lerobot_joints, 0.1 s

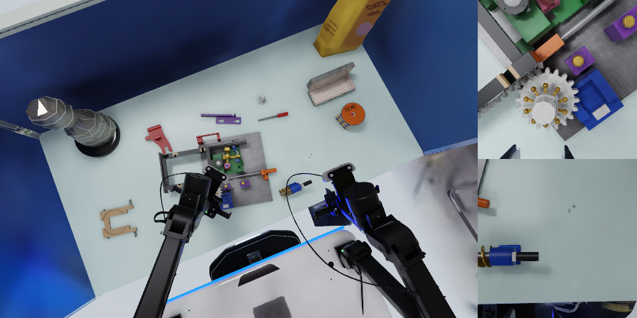R joints 8 55 60 -67 3 8, 222 -282 195, 47 -1 -88, -1 -100 0, 22. L joints -35 108 95 -61 3 13, 335 45 126, 17 -21 -96, -77 -64 0, 28. Camera 284 -35 968, 14 -6 -99, -37 -93 0
{"right_j1.pos": 8.4, "right_j2.pos": 54.8, "right_j3.pos": 60.1, "right_j4.pos": -67.0, "right_j5.pos": 3.5, "right_j6.pos": 7.6, "right_grip.pos": 26, "left_j1.pos": -35.3, "left_j2.pos": 108.3, "left_j3.pos": 95.4, "left_j4.pos": -61.1, "left_j5.pos": 3.0, "left_j6.pos": 13.0, "left_grip.pos": 32}

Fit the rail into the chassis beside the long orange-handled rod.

{"right_j1.pos": 8.2, "right_j2.pos": 56.0, "right_j3.pos": 59.5, "right_j4.pos": -64.7, "right_j5.pos": 2.5, "right_j6.pos": 5.9, "right_grip.pos": 26, "left_j1.pos": -34.9, "left_j2.pos": 105.9, "left_j3.pos": 92.6, "left_j4.pos": -60.2, "left_j5.pos": 2.4, "left_j6.pos": 11.8, "left_grip.pos": 32}
